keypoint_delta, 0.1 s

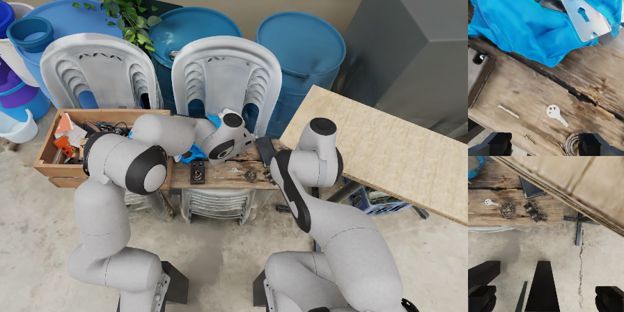R 246 854 421, 1 100 1, 100 -1 -1, 78. L 9 1052 594, -1 100 3, 87 -1 49, 54. Camera 1180, 2 87 50, 100 -2 0

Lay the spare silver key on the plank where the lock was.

L481464489509501494497500490
